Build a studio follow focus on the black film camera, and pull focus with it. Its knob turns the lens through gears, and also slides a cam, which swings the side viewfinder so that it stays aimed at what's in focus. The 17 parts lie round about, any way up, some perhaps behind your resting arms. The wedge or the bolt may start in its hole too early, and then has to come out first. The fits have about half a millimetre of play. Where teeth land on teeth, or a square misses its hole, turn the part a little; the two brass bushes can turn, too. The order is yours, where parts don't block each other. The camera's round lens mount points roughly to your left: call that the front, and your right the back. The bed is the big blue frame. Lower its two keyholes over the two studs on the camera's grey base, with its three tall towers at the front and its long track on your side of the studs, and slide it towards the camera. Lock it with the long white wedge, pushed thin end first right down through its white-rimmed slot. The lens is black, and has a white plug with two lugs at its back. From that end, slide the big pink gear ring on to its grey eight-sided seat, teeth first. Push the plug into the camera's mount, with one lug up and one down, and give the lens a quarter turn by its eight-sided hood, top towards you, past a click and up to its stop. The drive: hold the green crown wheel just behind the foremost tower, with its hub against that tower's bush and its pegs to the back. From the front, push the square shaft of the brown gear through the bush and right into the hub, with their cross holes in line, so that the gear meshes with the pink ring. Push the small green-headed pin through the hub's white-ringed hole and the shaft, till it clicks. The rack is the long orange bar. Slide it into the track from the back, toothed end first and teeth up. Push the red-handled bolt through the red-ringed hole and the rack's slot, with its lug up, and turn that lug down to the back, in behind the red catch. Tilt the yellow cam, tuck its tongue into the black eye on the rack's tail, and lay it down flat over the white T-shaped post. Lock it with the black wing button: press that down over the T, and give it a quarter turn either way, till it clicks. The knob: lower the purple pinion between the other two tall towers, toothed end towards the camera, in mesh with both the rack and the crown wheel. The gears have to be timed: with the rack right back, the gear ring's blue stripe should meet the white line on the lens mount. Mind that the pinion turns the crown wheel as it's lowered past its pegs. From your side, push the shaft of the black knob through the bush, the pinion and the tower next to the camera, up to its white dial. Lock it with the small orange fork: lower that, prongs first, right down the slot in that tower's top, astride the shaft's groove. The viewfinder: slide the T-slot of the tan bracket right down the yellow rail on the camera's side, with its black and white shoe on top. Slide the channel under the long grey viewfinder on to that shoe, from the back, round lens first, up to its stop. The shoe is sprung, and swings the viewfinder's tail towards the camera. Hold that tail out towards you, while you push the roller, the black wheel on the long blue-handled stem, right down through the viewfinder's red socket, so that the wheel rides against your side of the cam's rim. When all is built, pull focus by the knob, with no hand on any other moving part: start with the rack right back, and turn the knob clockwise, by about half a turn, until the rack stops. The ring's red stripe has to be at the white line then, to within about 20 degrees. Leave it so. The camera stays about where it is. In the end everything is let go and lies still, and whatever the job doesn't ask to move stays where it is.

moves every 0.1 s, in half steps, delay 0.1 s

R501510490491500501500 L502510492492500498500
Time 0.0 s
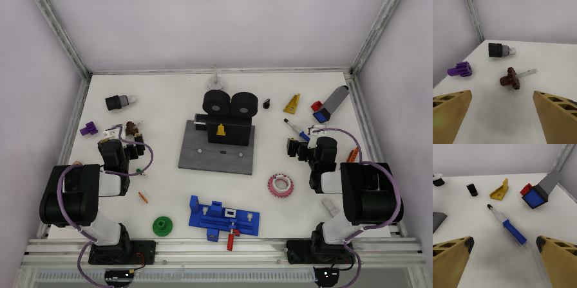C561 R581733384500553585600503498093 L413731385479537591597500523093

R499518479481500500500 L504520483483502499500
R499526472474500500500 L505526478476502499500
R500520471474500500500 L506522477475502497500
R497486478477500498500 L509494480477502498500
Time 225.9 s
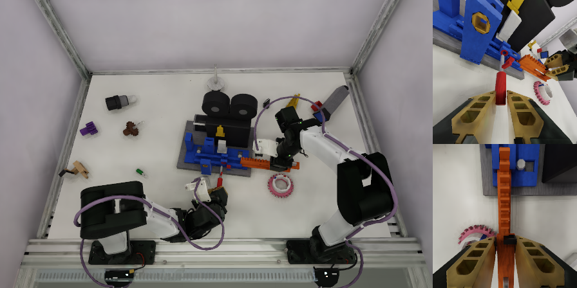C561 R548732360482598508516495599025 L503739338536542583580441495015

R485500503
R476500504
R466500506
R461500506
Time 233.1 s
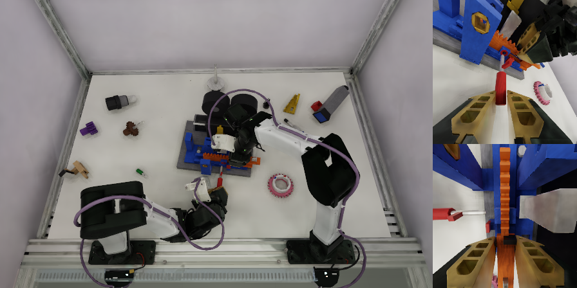C561 R515732365482598507515496599025 L503739338536542583580441495016

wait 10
R501498502500500500514 L503502501502504496490
R501498502500500500514 L503504501504508495490
R508492495498500497512 L503506501504508495490
R526490481492496491500 L496514498501506502490
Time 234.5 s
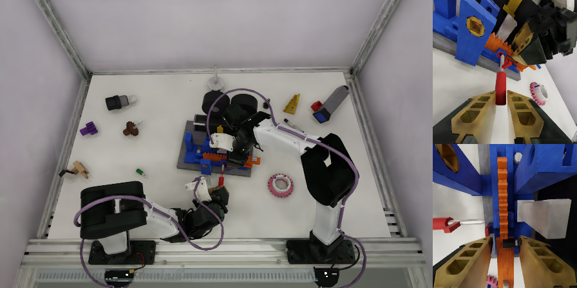C561 R513732366480598509518495598037 L505737338538539584578438493016

R535478477491494489500 L495520496499506506490
R540468474491494489500 L493522497497504507490
R542464473491494489500 L492524498497504507490
R544464472492494491500 L492524495496504505490
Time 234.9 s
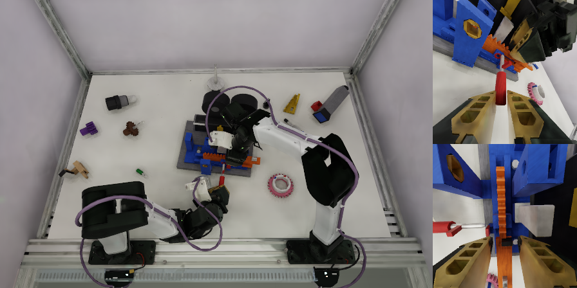C561 R513730366481598508518495598037 L505737338539537584578437492016

R541462478495494492500 L495518496498504504490
R537460483497494495500 L499508498
R533456488501494497500 L501500502
R534456490502494499500
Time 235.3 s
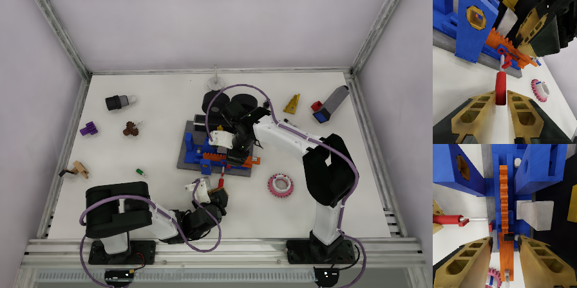C561 R513728365482598507518497598037 L504739337540539583579439490016

R534456490502494499500
R532456491502494499500
R531462489501492497500
R532468487499492496500
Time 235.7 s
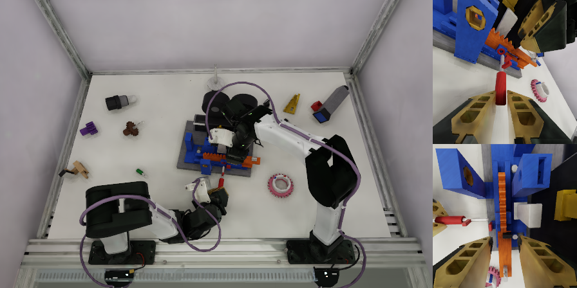C561 R513725366481598508518495598037 L504739338540539583579439491016

R535472484499494496500
R535474484499494496500
R535474484499492496500
R535474484499494496500
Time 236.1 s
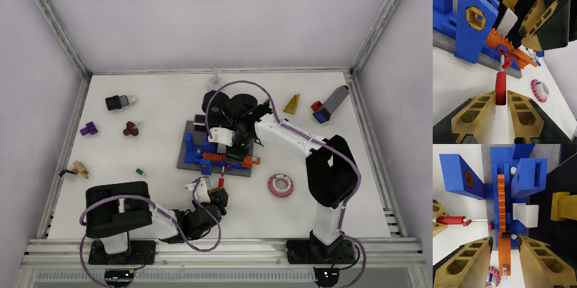C561 R513724366480598509518495598037 L504739338540539583579439491016

R531480485499494496500
R525492486497494495500
R516506487494496494500
R511514491494498494500
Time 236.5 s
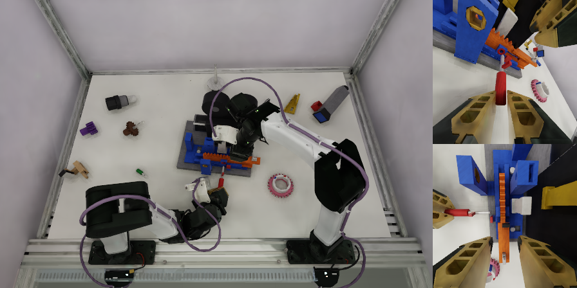C561 R516720365480598510516493598037 L504739338540539583579439491016

R506512494
R501510497
R502510499
R502510499
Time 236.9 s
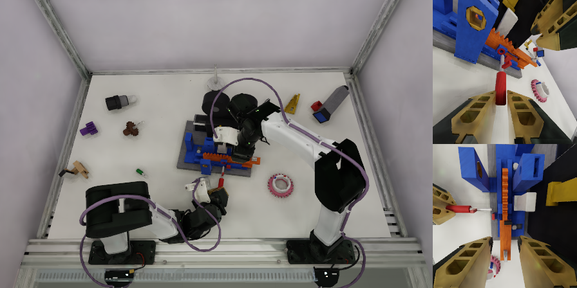C561 R517720364481598508515495599037 L504739338540539583579439491016

R502510499
R500508500
R500506500
R498506501
R498506501
R498506501
R500506500
R500506500
R500506500
R500504500
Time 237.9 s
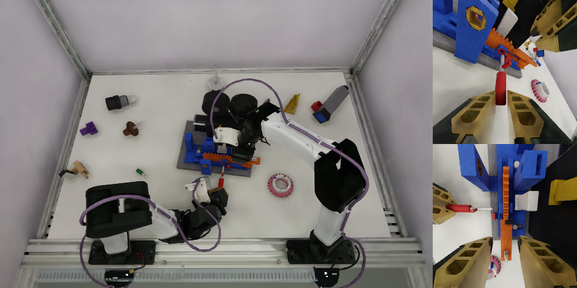C561 R517721364482598508515495599037 L504739338540539583579439491016

hold
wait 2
L501500502
L502500503498502501490
L503500508
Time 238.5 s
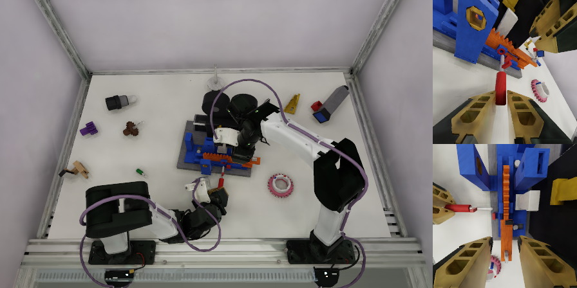C561 R517721364482598507515495599037 L504739338540539583579439491016

L503500512
L505500511498502501490
L508498509
L509498503
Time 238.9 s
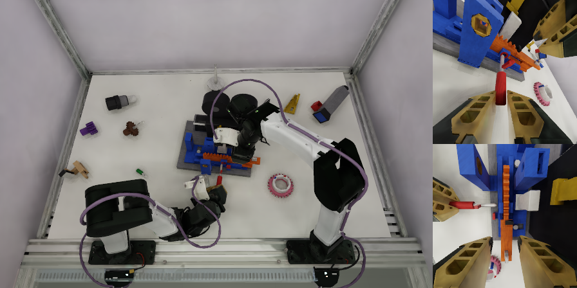C561 R517721364482598507515495599037 L503740340538540583580440492016

L512498500
L513498498
L513496498
L513496498
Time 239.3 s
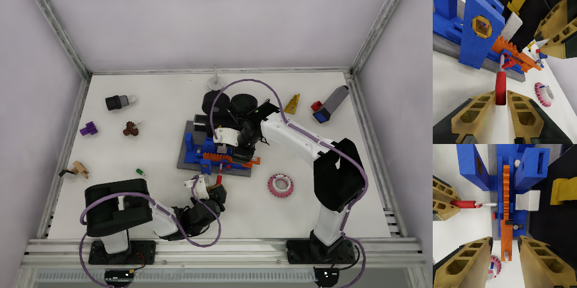C561 R517721364482598507515495599037 L503740341538540583580440492016

L513496501
L512496504
L512494507
L510496508
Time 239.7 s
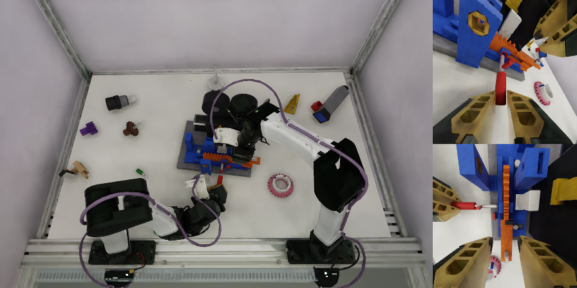C561 R517721364482598507515495599037 L503740340540541582580440491016

L509496506
L507498507
L505498508
L505498508
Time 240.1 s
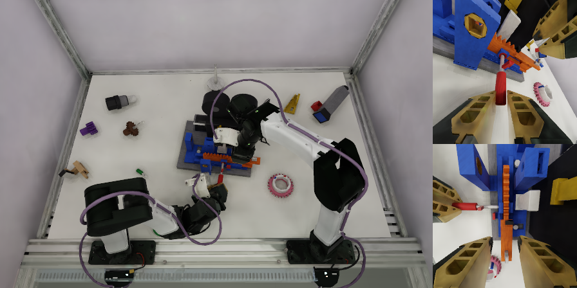C561 R517721364482598507515496599037 L504740341540541582580440491016

L506498506
L506498506
L505496504
L507496503
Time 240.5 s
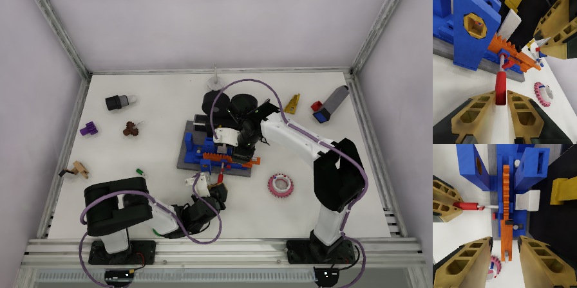C561 R517721364482598507515496599037 L504740342540541582580440491016

L505496504
L504498502
hold
hold
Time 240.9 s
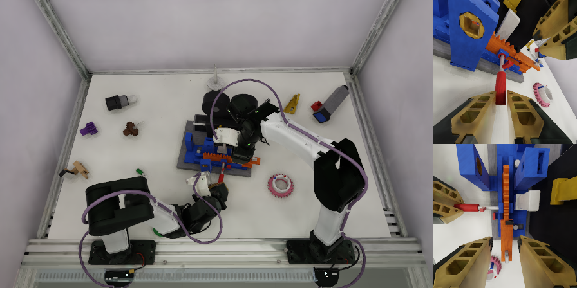C561 R517721364482598507515496599037 L504740342540541582579440491016

L505496504
L509496506501502497490
L509496518
L509496525
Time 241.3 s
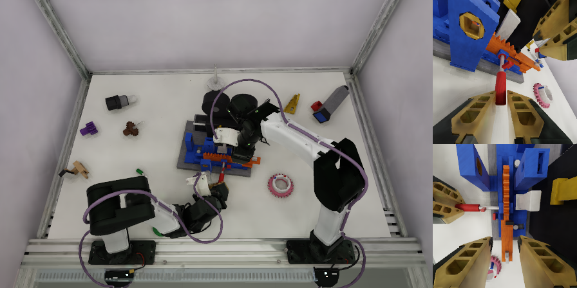C561 R517721364482598507515496599037 L505740343540541582579440491016

L509496521
L506496517502502499490
L505496516
L504494517502500499490
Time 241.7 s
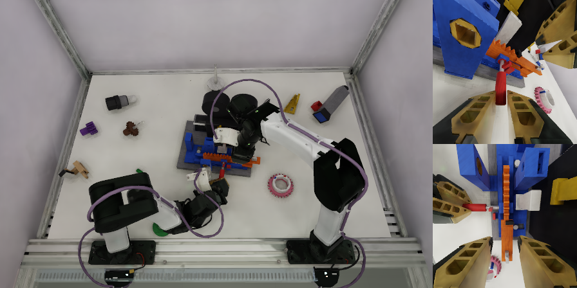C561 R517721364482598507515496599037 L505740346540540582579439491016

L501492516501498497490
L501488516502496496490
L498488516503494498490
L498488516505494497490
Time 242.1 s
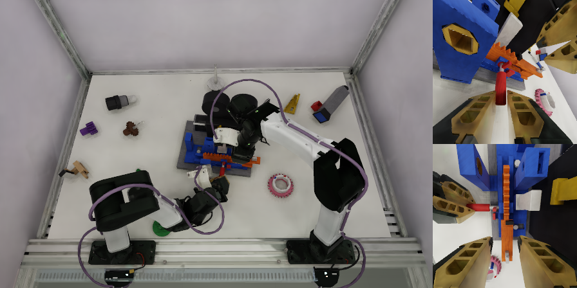C561 R517721364482598507515496599037 L505740348540541582579439492016

L497486514505494497490
L497486514505494497490
L496486512505494497490
L498486511505494497490
L498486511505494497490
L496486512505494497490
L498486511505494497490
L497488509503494498490
L497488509502496496490
L497488509502496496490
L497488507502496496490
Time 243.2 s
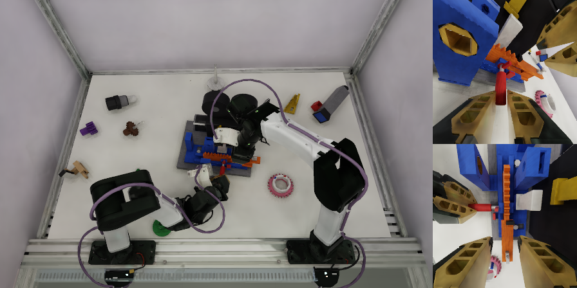C561 R517721364482598507515496599037 L506740349540540582579439492016

L497488507503496498490
L497488507503496498490
L497488507503496498490
L497490507503496498490
L497490507
L497490507
L497490507
L497490507
L497490507
L498490504
L496490505
L498490504
L498490504
L498492504
L498492504
L485504503500494514490
L475514502499494527490
L474516500497494528490
L474514500501494538490
L474512500503492546490
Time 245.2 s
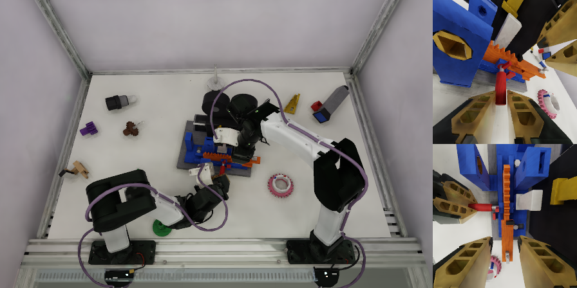C561 R517721364482598507515496599037 L505739349537544582583445492016

L474510500507492555490
L475508502509492558490
L474506500509494561490
L475506502509494561490
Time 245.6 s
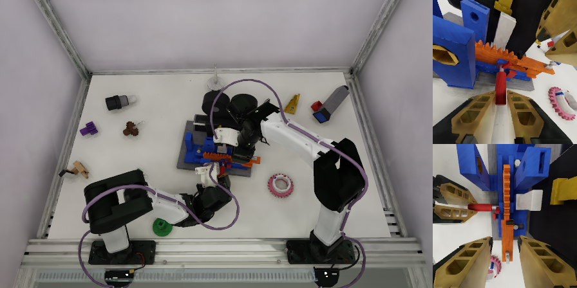C561 R517721364482598507515496599037 L504739349528548583593463491016

L475504502510494560490
L477504501511492562490
L477502501515492564490
L477500501516492566490
